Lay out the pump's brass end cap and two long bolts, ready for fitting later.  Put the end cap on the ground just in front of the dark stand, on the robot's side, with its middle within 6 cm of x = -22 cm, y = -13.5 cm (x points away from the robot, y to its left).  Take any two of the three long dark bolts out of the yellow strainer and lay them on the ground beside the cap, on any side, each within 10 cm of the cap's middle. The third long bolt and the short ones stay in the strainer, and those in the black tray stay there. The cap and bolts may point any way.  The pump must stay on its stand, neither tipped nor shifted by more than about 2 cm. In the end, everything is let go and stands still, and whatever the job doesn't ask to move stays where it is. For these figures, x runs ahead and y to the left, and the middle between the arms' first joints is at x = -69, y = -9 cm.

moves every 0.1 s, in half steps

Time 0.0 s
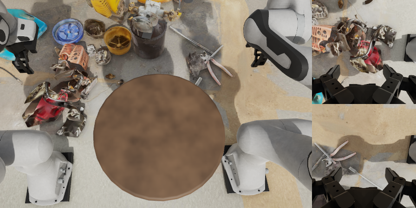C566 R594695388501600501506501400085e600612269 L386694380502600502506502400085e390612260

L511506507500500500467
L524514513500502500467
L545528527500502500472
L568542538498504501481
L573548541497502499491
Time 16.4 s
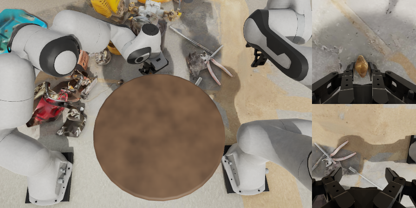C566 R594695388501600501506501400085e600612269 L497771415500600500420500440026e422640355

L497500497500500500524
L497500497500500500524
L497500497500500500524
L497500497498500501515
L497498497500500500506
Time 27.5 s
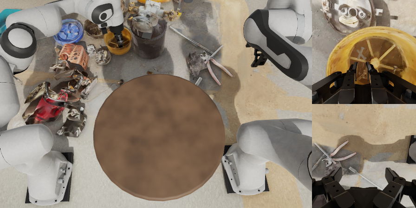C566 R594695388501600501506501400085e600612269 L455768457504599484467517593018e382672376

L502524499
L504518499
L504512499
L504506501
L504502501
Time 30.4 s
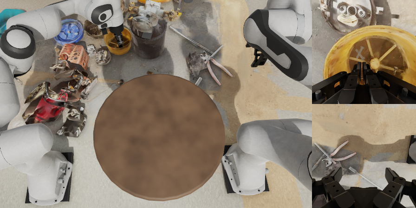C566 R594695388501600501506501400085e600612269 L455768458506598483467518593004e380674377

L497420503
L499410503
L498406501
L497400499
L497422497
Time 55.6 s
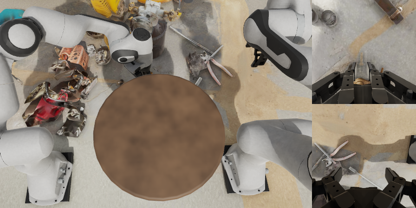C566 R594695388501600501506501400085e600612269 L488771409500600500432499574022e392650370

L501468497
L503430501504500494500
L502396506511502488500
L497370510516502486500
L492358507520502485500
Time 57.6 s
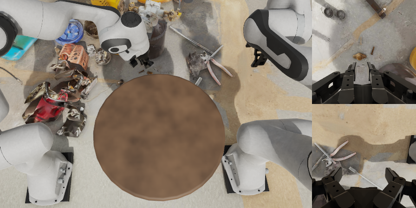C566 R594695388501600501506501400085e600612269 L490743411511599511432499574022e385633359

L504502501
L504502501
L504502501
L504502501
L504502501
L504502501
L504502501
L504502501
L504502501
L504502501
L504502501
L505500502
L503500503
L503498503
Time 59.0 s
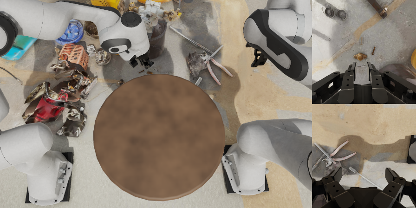C566 R594695388501600501506501400085e600612269 L490743411512599510432500573022e385634359

hold
hold
hold
hold
hold
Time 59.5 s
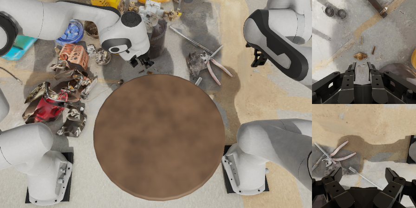C566 R594695388501600501506501400085e600612269 L490743411512599510432500573022e385634359

done
